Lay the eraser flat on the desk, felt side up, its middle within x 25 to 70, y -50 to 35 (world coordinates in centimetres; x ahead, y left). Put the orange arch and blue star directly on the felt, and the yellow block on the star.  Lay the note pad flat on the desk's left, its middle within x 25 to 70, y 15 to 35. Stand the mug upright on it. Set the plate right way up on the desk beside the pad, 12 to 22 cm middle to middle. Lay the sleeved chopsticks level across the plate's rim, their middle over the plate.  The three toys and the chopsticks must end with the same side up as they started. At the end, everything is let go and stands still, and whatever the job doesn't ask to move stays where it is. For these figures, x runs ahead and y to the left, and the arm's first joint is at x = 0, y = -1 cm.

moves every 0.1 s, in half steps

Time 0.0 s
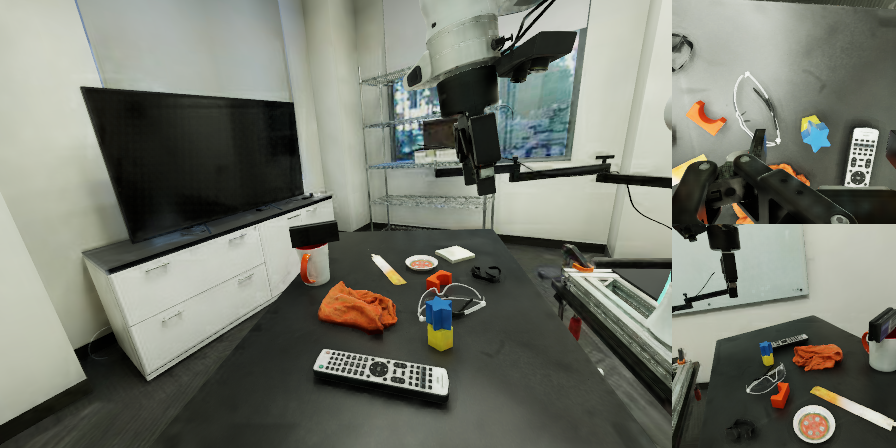C517 R551526352513599496476499403088e655425329

R478502521501496502500
R456502541500494503500
R420504574501488504500
R392506604501484504500
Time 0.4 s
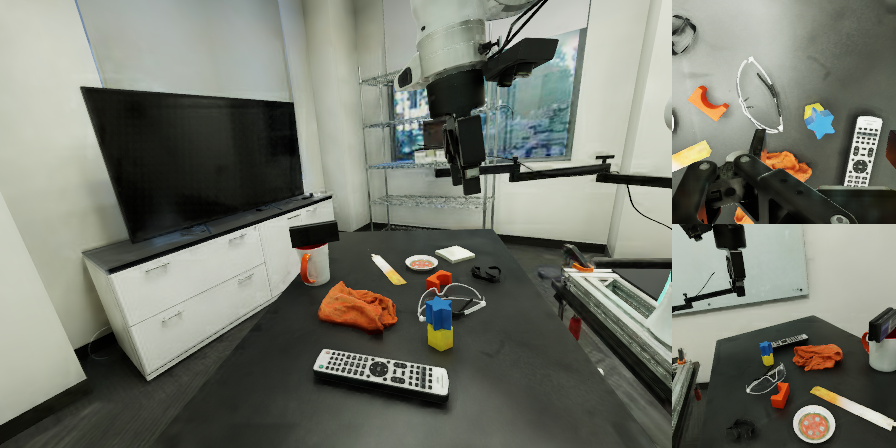C517 R545526356510599496479498402088e650423330

R374510622500482503473
R362512631501482502473
R357514634501480502474
R355516634501480502484
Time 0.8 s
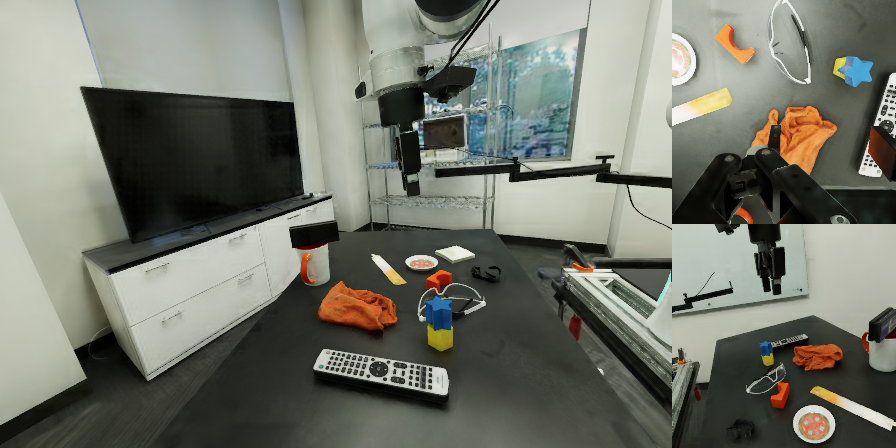C517 R527526373506600497487497401064e630421337

R355514634501478502493
R352514633502478503500
R352514630502480503500
R350514627501480504500
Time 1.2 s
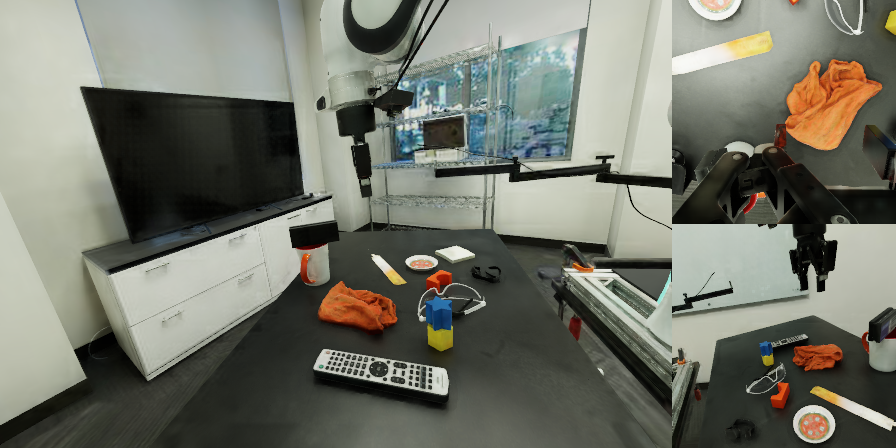C517 R508528392504600500497500400060e609424344

R352516623499480506500
R355518621498480504500
R365526614498482504500
R371534609498482501500
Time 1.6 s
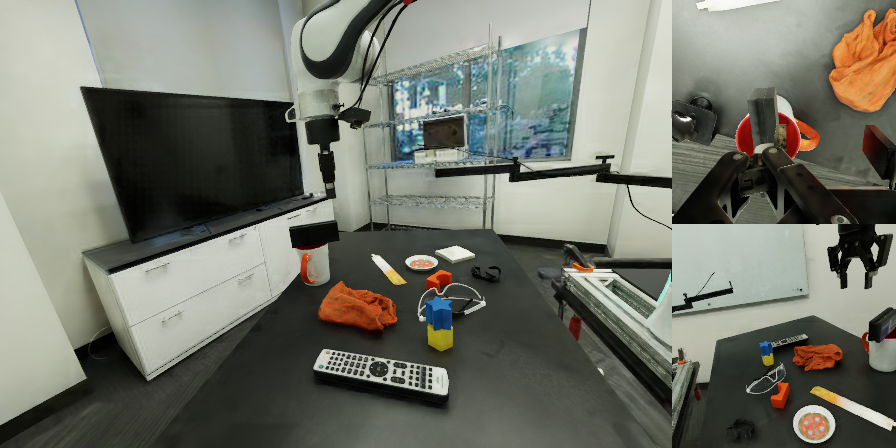C517 R490530409500600501506501400060e591433352

R397544586497484500500
R418552564497488500500
R447538536497492500500
R467520516496494501500
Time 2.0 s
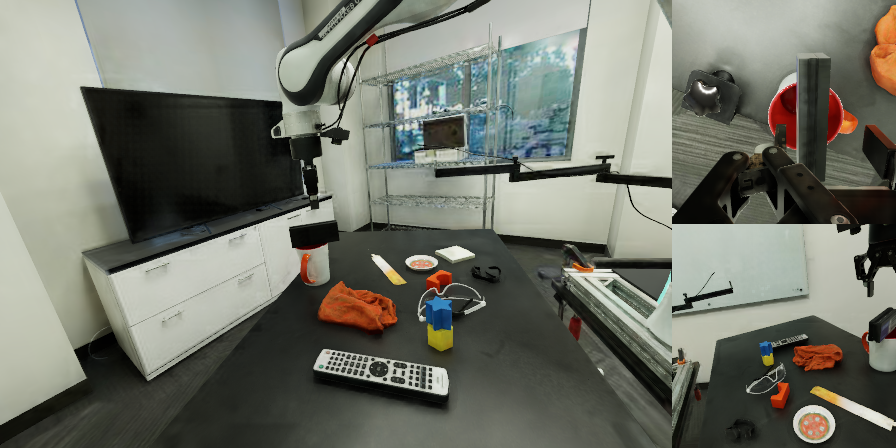C517 R479538419500600502511502401060e580443358

R481502504496496501500
R488492501
R494492499
R496496498
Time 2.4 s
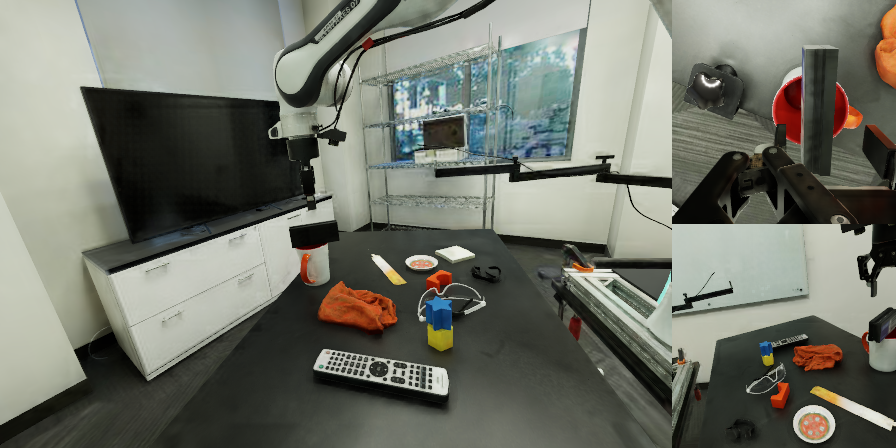C517 R478537420500600503511503401060e579444358

R498500497494498499500
R498500497494498499500
R498500497494498499500
R498500497
R498502497
R498502497
R498502497
R498502497
R498502497
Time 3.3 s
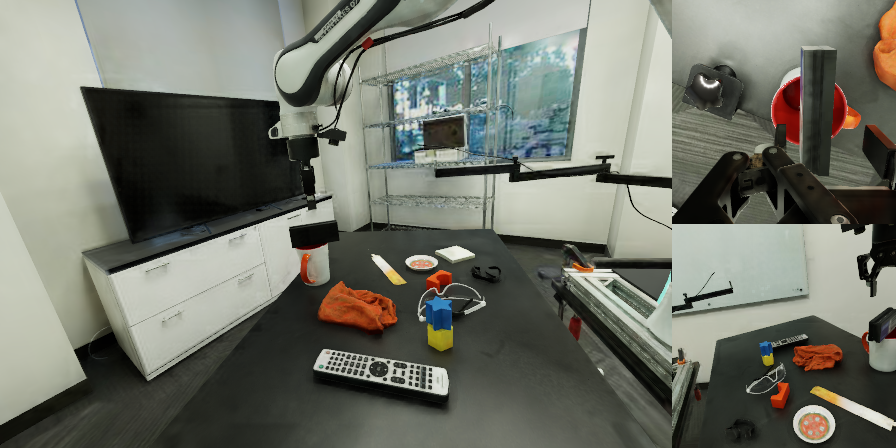C517 R478537420500600502511502401060e579444359

R496500498
R494500499
R496500498
hold
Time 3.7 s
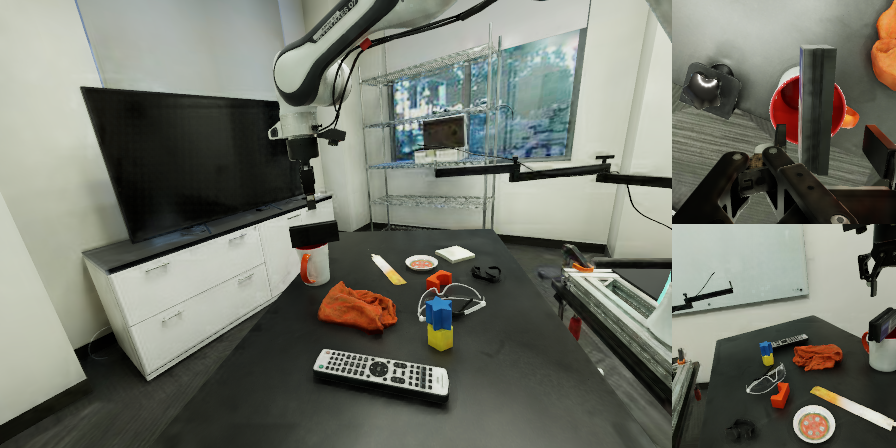C517 R478537420500600500512500401060e578445359

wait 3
R496514501
R492530503502498499500
R491546504
R489558505
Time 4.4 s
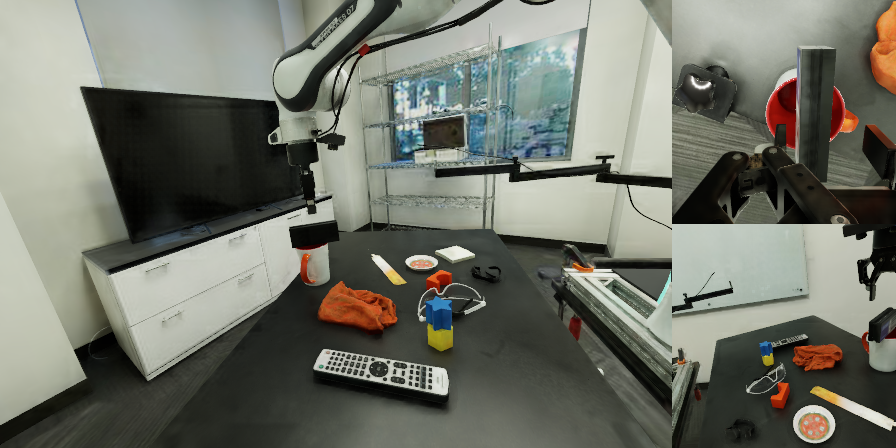C517 R477541419502600500512499401060e577446360

R487560507
R490558507
R492544506
R495532506
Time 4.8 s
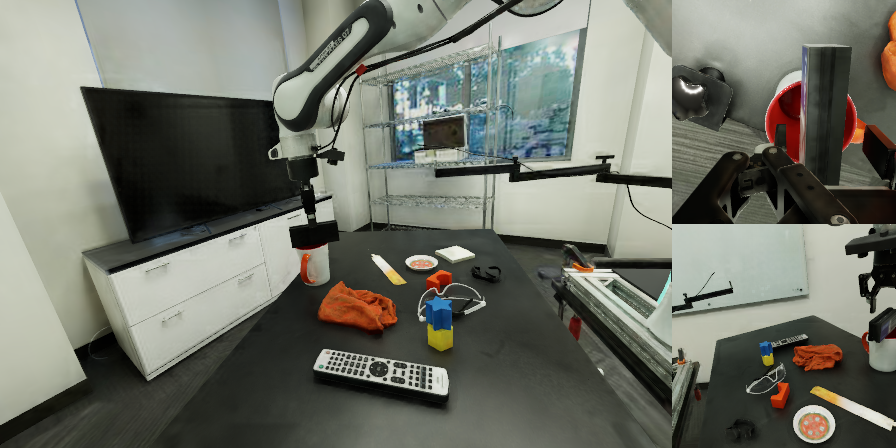C517 R476550419503600500513499401060e574449361

R496520505
R497512502
R497506502504498502460
R498504501504498502460
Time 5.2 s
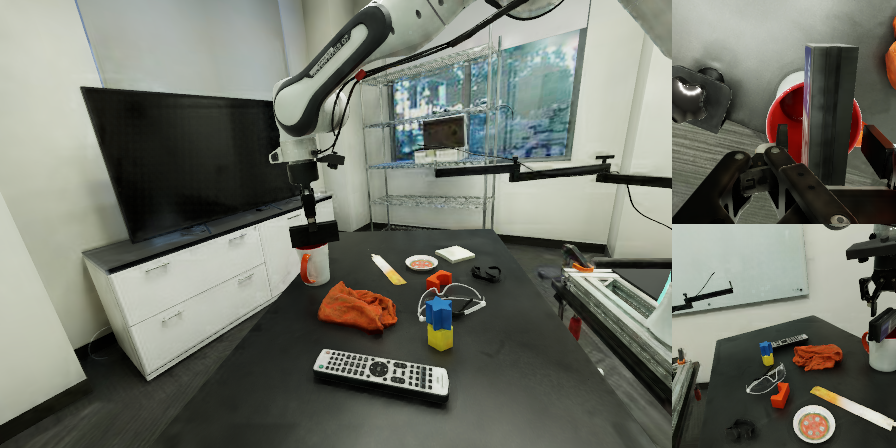C517 R476551420503600500513499401053e574450361

R498502501504498502460
R498502501504500502460
R500502503504500502461
R500502503504500502470
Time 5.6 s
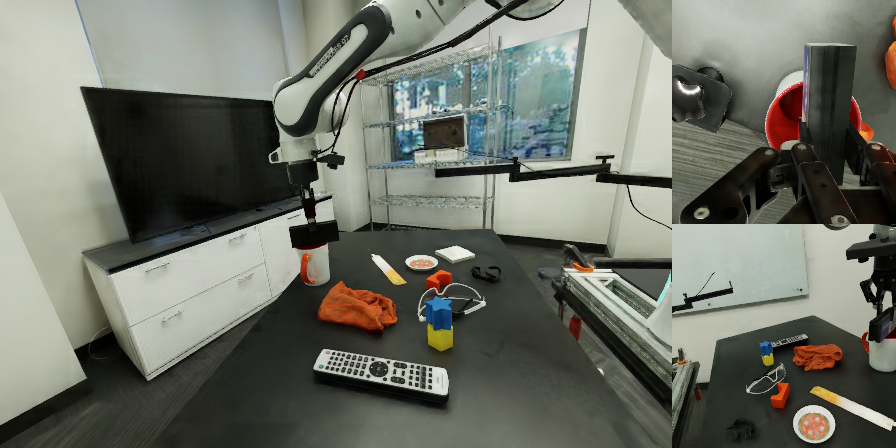C517 R476551419503600500513499401028e574450361

R500502503504500502472
R500502503504500502472
R500502503504500502472
hold
hold
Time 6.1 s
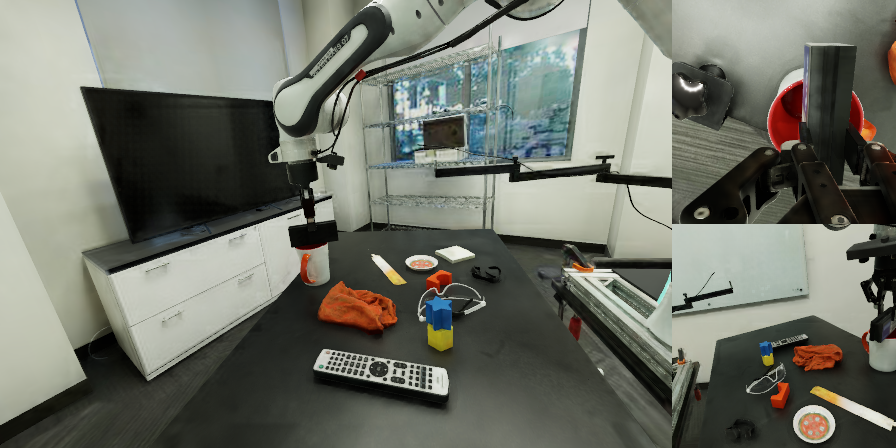C517 R476551420501600500513500401028e574450361

R503502500
R504502499
R506480498
R506456498
R514442482500500500490
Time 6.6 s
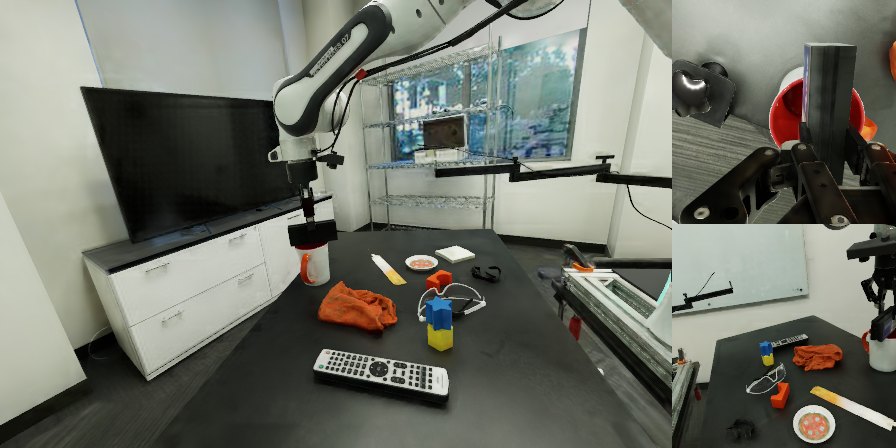C517 R475550420501600501513501401028e574449361

R523430467496502501490
R540442439492504499490
R554456417486504498490
R558472412484506499490
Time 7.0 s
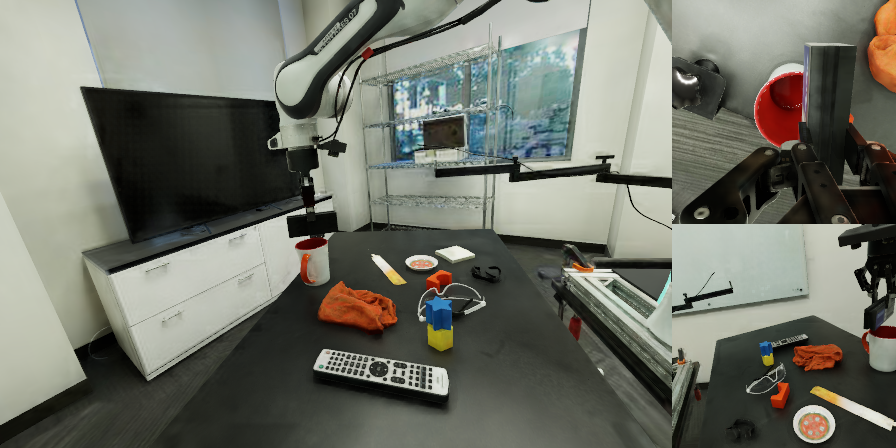C517 R477543414499600499514499401028e578444358

R562484404482508498490
R564490400482510498490
R559492407483510500490
R557494408484510502490
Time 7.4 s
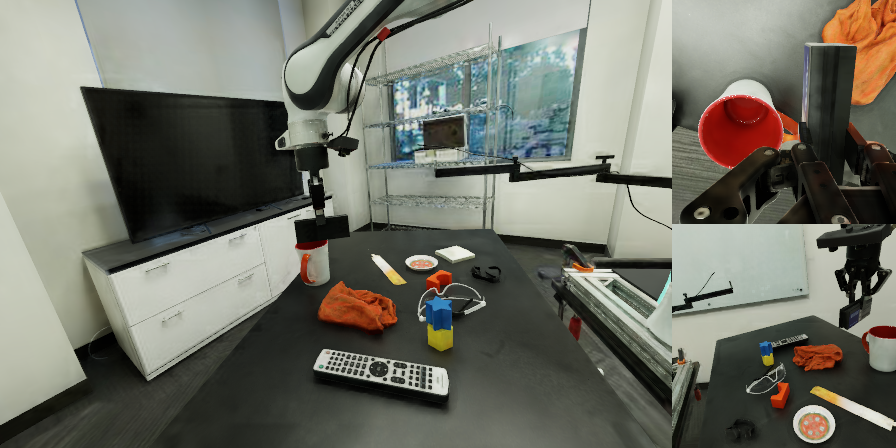C517 R484544402501600491511491401028e584438355

R556496406484510502490
R553496413487510502490
R552498411485510503490
R552498408485510503490
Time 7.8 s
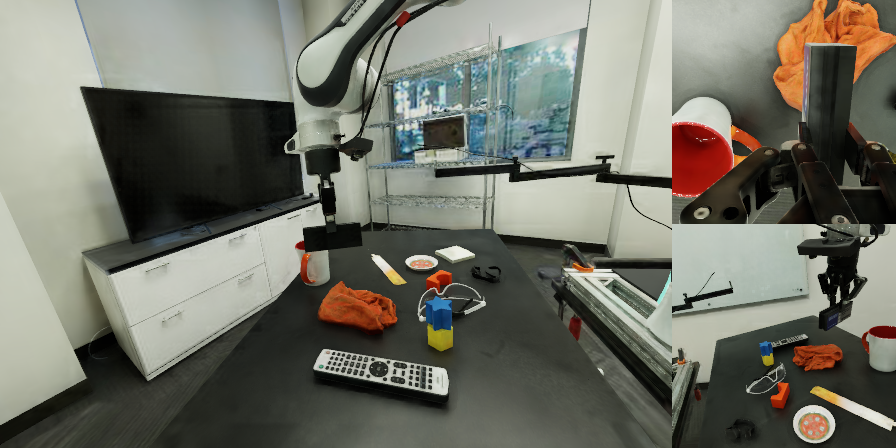C517 R491545390500599484509484402028e590434352

R550498415485510503490
R552498414487510502490
R552498411485510503490
R548496416487510502490
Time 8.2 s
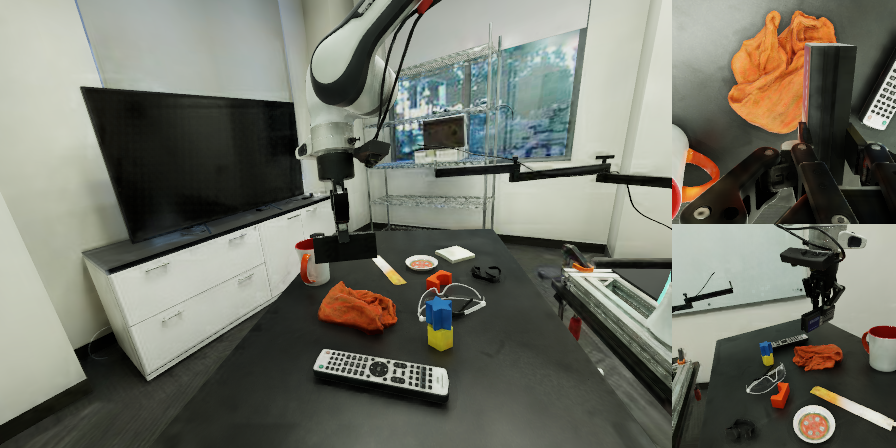C517 R497548378500597477507477403028e595430349

R549496413485510503490
R549496411485510503490
R545494419487508502490
R546496416487508502490
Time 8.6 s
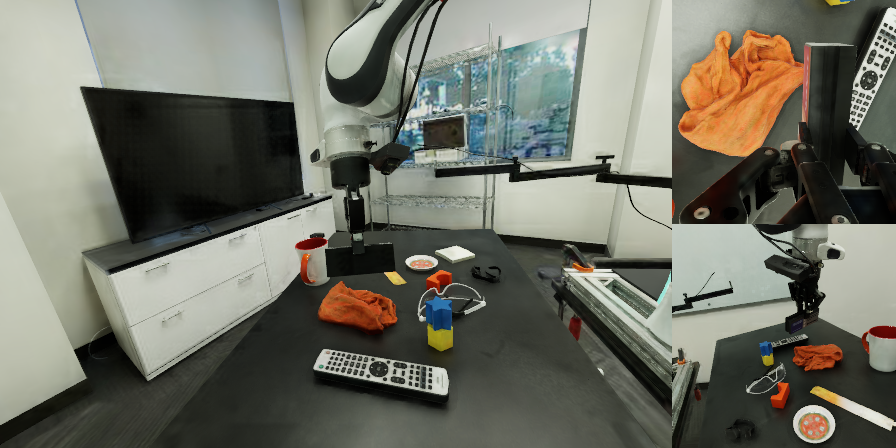C517 R503550366499595470504470405028e600427346

R546496413485508503490
R543494420485508503490
R547496417485508503490
R546494416485508503490
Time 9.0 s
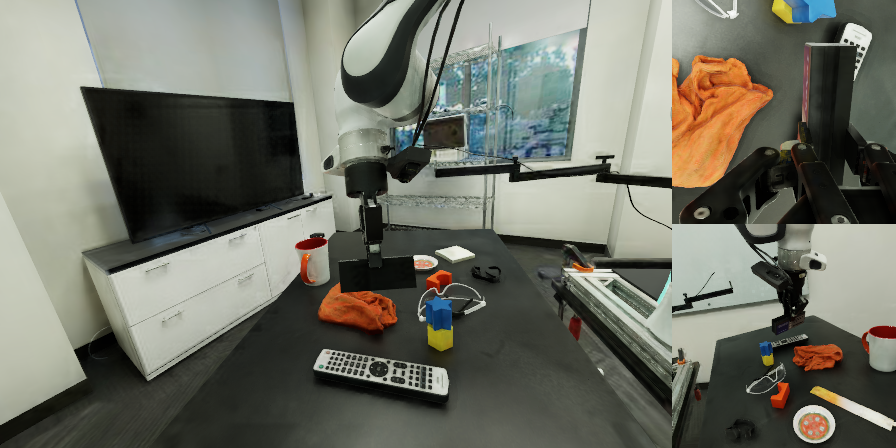C517 R510552354499593463501463407028e604425343

R542494421486506505490
R542494418486506505490
R543494415486506505490
R542494421486504505490
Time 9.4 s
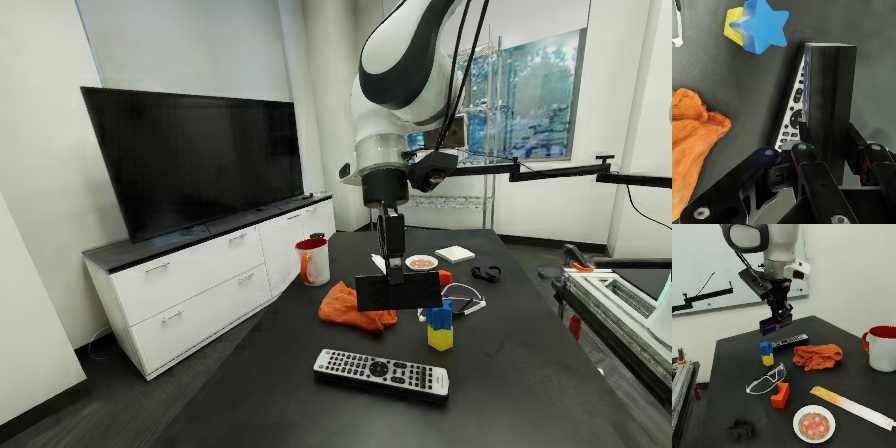C517 R516554343498590457498457410028e609424340

R542494418486504505490
R541494417485506503490
R537494422486506505490
R539494420486506505490
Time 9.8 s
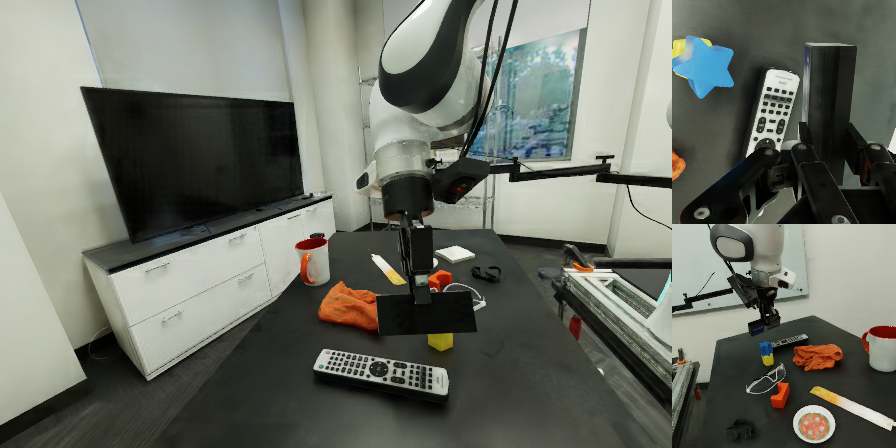C517 R522556331497587451496451413028e612423338

R539496418486504505490
R536494423486504505490
R536496420486504505490
R537500417485506503490
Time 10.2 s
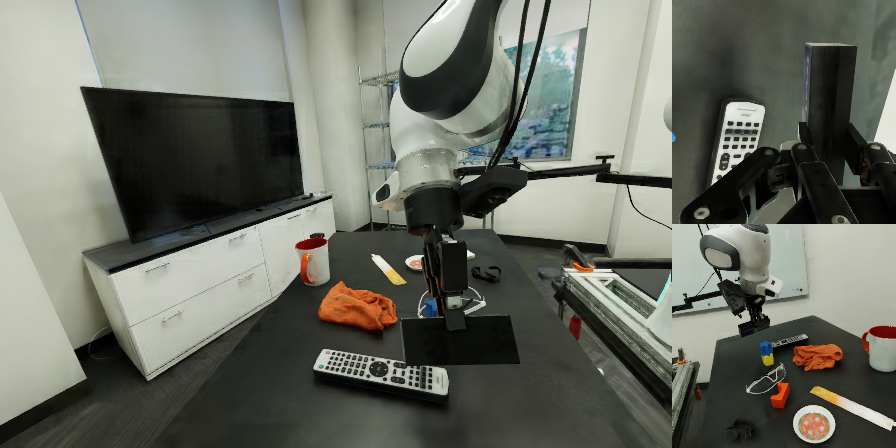C517 R529559319496584445494445417028e615422336

R534500424486506505490
R534508424486504505490
R533512422486504505490
R528514429488504504490
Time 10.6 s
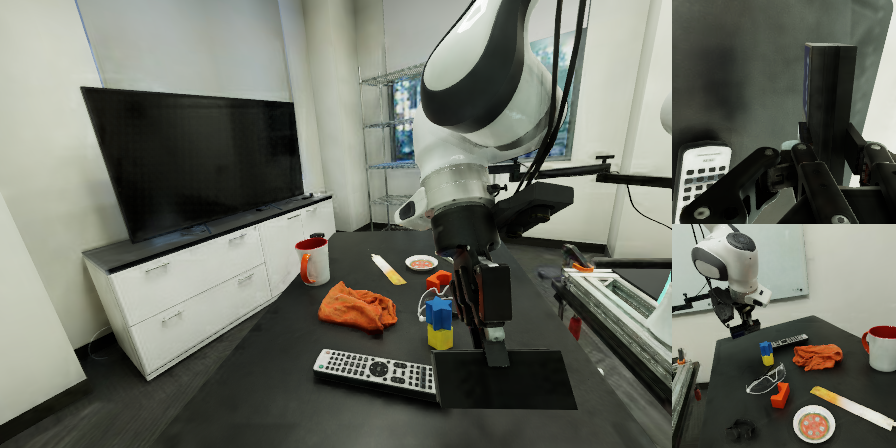C517 R535562308495580440493440421028e615422334

R524528434488504504490
R517538441490504503490
R513544449490504503490
R503532463494502502490
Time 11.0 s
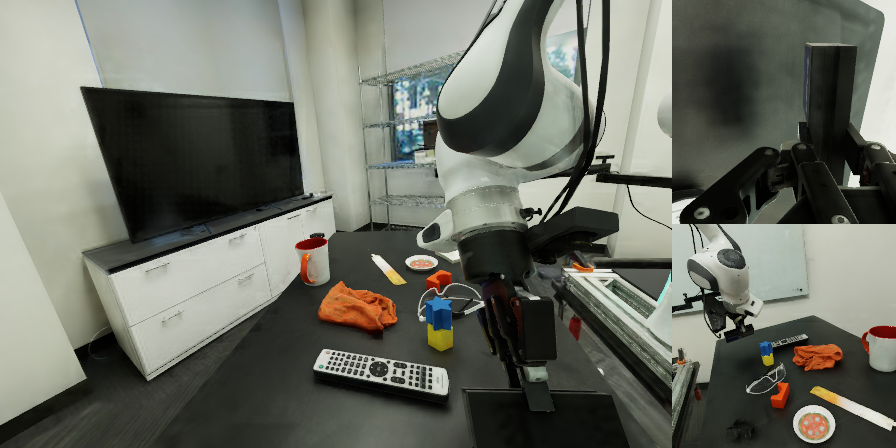C517 R540568300494577436491436423028e612423333

R495532476
R486528483
R482526486
R478524486
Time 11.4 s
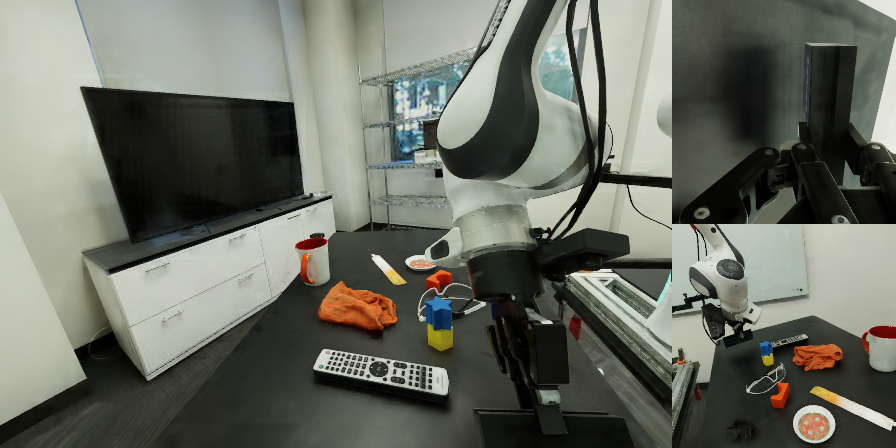C517 R542574300494577437491436423028e607424333

R475520486
R472516485495500503490
R471514484495502503490
R472512485495502503490
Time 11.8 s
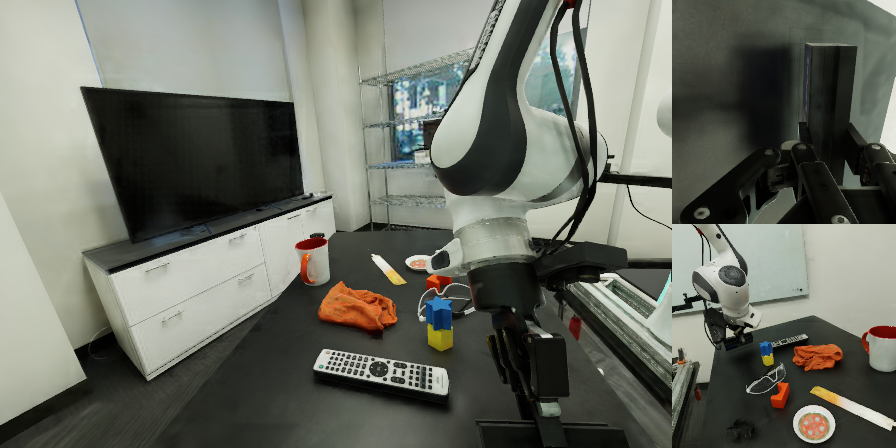C517 R543577299495577436491436424028e603425334

R472512485
R473508487
R472502488
R472498488
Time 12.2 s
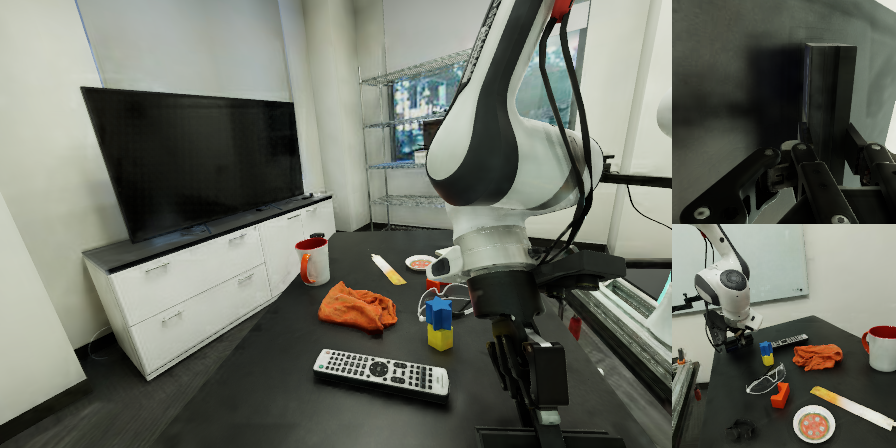C517 R543579299495577436491436424028e600426334

R472494488
R472494488
R473494487
R473494487
R475494489
R475494489
R475494489
R475494489
R475494489
R477496489
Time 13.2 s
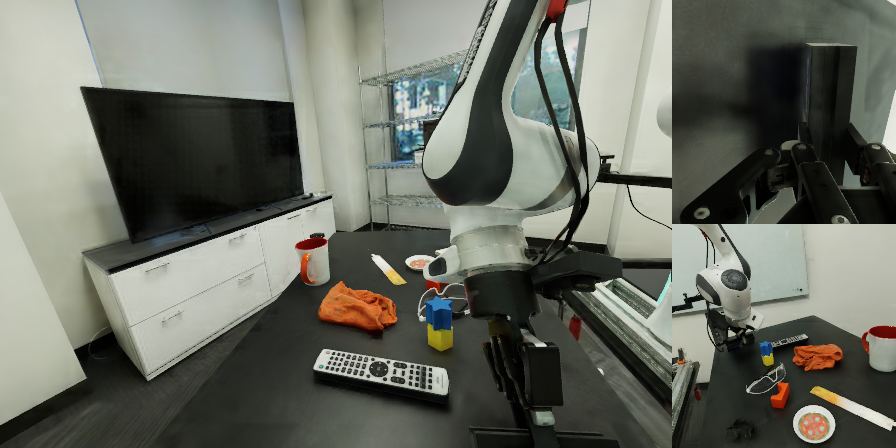C517 R540579299494576435491435424028e599427334

R486498490
R493498493
R497498495
R498498497
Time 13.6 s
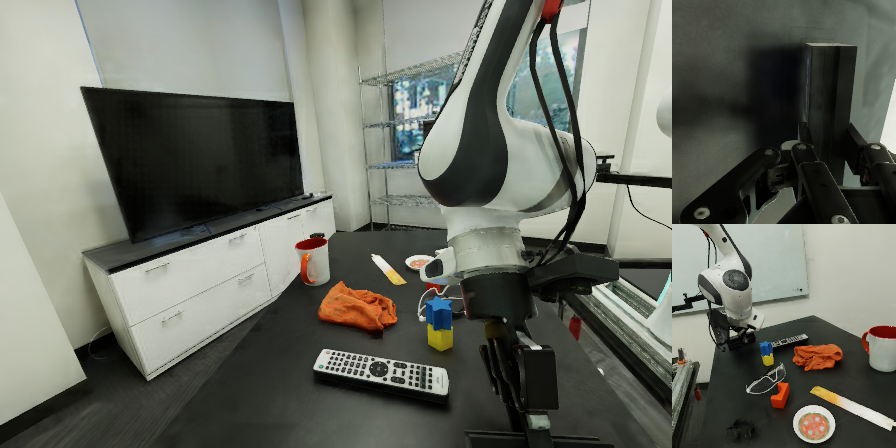C517 R539579298493576435492435425028e598427334

hold
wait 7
R502498499500500500522
R500498500500500500522
R500498500500500500522
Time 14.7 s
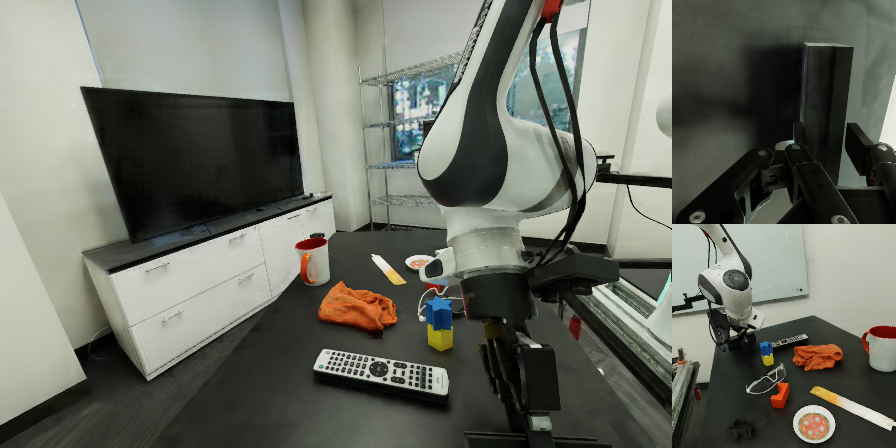C517 R539579298493576435492435425040e598427334

R500498500500500500515
R503498500500500500506
hold
hold
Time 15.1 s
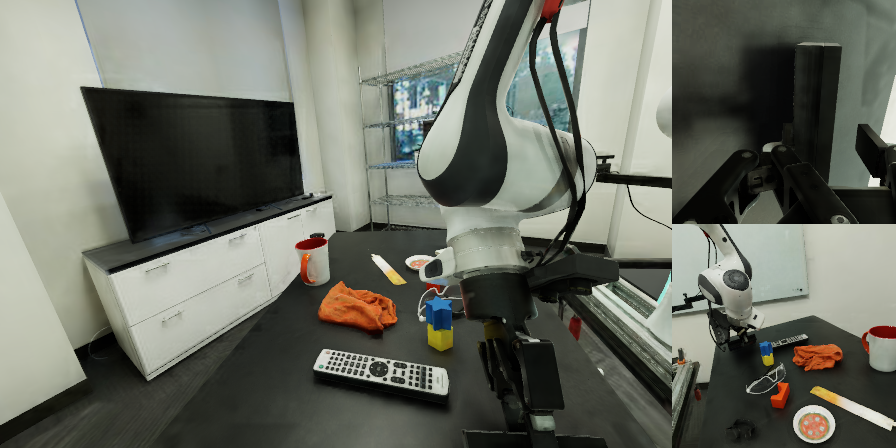C517 R539579298493576435492435425050e598427334

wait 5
R503502510
R504506519
R505508531
R506508543
R509500550
R511488553
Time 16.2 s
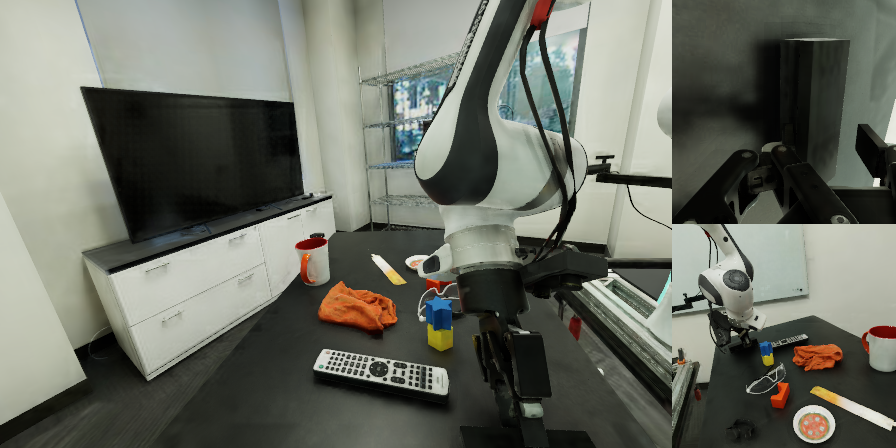C517 R539579302492576436491435424050e599427335

R512456541
R511424529
R513402542504506492500
R517392559511512487500
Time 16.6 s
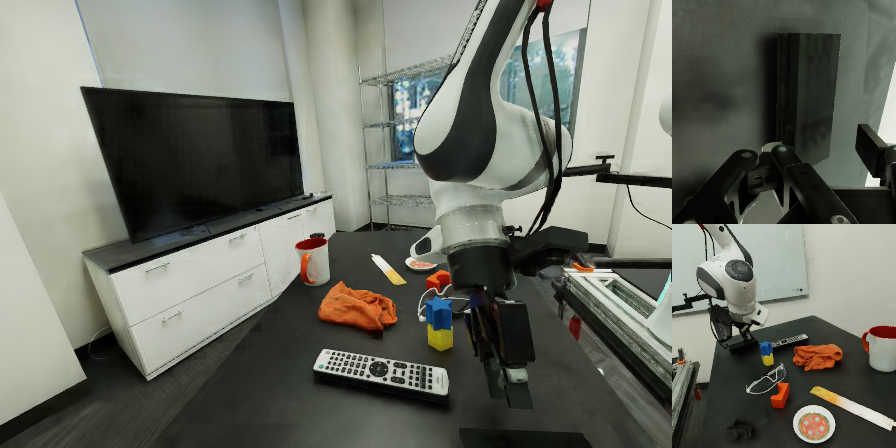C517 R538572307493577436491436424050e606425336

R527402603520522480500
R536416639527530476500
R541442667533538471537
R543462681536544472537
